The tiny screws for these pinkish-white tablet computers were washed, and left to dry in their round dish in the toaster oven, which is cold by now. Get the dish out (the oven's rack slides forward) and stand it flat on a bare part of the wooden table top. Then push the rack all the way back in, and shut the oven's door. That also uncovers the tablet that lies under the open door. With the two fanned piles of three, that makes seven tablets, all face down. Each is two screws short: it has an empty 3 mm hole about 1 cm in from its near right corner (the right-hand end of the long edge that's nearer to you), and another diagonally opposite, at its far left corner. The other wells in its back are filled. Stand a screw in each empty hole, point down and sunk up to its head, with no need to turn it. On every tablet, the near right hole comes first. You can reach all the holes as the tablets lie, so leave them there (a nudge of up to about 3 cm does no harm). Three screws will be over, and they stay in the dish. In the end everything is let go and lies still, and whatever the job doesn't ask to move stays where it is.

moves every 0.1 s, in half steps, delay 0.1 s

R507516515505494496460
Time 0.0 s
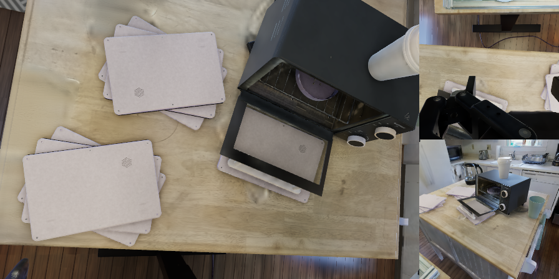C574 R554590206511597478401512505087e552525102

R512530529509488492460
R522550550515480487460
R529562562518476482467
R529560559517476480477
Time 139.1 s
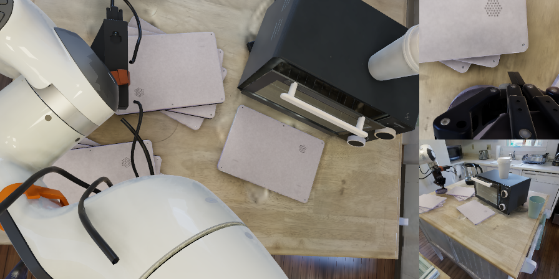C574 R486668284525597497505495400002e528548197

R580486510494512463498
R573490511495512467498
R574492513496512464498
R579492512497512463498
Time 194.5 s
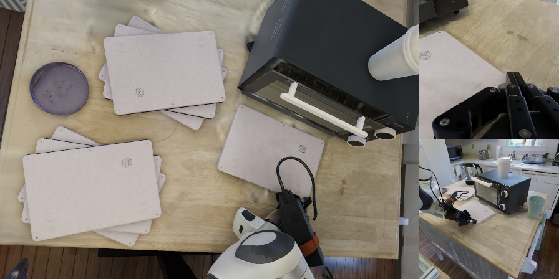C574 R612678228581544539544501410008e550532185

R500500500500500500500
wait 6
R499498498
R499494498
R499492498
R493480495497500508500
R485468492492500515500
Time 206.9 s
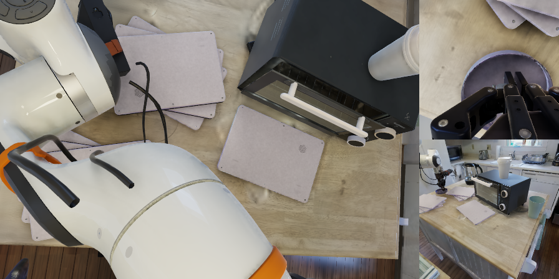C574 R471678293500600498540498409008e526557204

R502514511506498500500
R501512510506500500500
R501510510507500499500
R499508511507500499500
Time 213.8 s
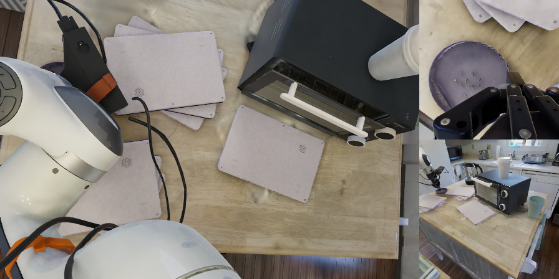C574 R475672279511598518554509416002e526541190

R565462394530488480498
R560462401528488481498
R559464397528488481498
R558464395528488481498
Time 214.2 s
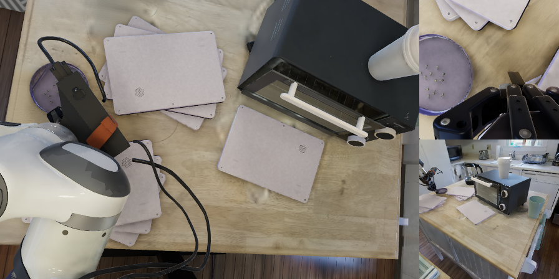C574 R481672269520594529561511421002e526535182

R554464401528490484498
R556464399527490482498
R560464398527490479498
R560462407526490481498
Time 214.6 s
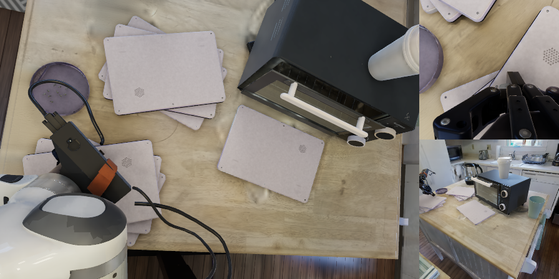C574 R486672254528586542569513428002e525530173

R560462407527490479498
R561460405529490478498
R559462412527490479498
R557462409529490478498
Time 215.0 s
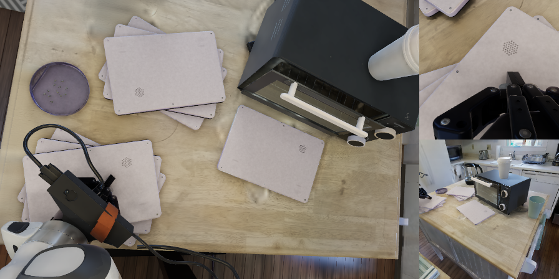C574 R492671243534579551574511433002e526527167

R557462409529488478498
R553462418528490481498
R552462416529488478498
R553462418529488478498
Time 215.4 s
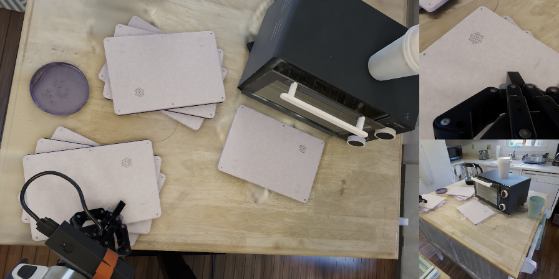C574 R498671228542567561579506439002e525525160

R550462423527488479498
R546468431527490482498
R544474441524492485498
R541480449521496487498
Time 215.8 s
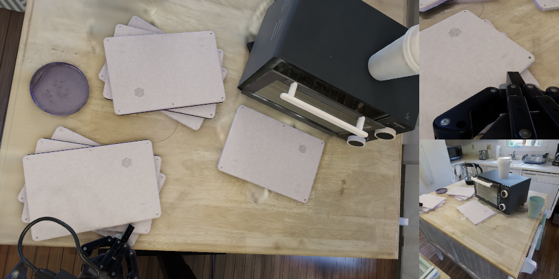C574 R503669217545555570583501445002e522525156

R536484459518498490498
R532486467515500493498
R528486474515500495498
R526484481513500497498
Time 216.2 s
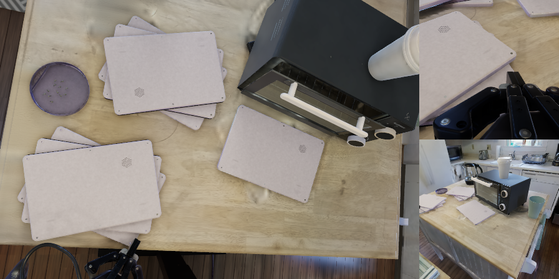C574 R506670211547549574585498447002e519526154

R522488486513500500498
R520492493511500501498
R519494497510502502498
R516494500510502502498
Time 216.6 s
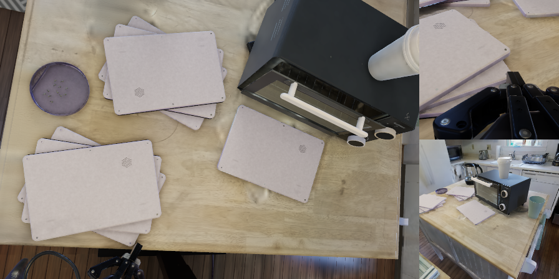C574 R507671208548546575585497448002e516527154

R511490504510502505498
R508488506510500505498
R505484506510500505498
R505482506510500505498
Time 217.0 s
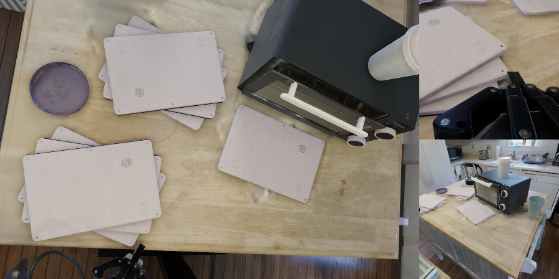C574 R508673207549546574585496447002e514528155

R504482507510500505498
R504482507510500505498
R504482507508498503498
R502486506505498503498
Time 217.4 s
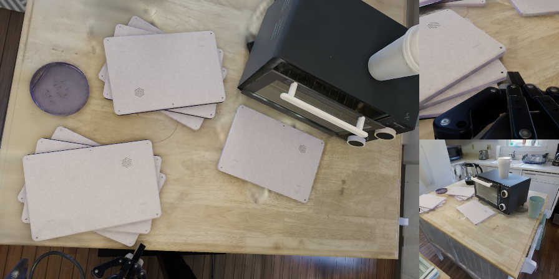C574 R508672208549545575584498446002e514528155

R502488506
R503490503
R504492502
R506494500
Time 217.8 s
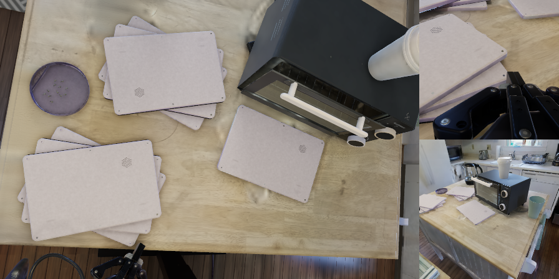C574 R508671208548544576584500446002e514528155

R504496502
R503500500
hold
R499504498
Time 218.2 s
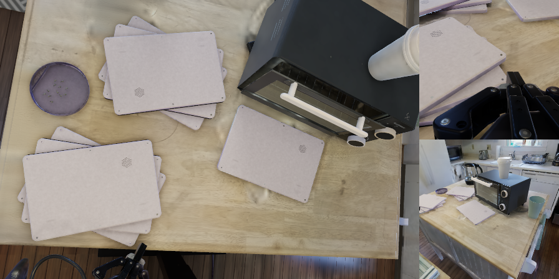C574 R509670209547543577585501447002e516527154

R499506498
R499506498
R499506498
R499506498
R499506498
R499506498
R499504498
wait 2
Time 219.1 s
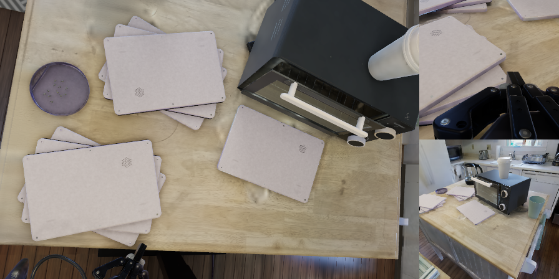C574 R509670208547544576585501447002e516527154

hold
R505506515
R508510528
R511512535
R513514534
R510514531
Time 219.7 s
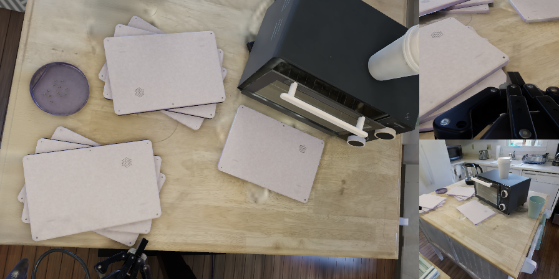C574 R510671211547544577585501448002e516527155

R507512526
R503510521
R500512516
R498514510
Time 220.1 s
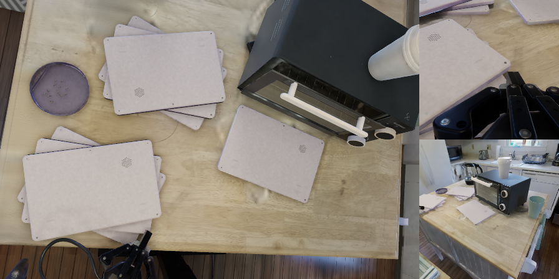C574 R512672215547544577585500448002e516528157

R497512508
R495512507
R495510507
R495508507
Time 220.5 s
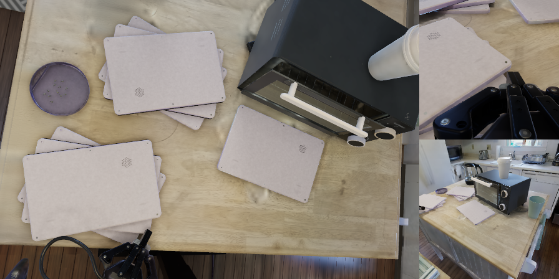C574 R512672215547544577585499448002e515528157

R497508505
R497508505
R497508505
R498506504
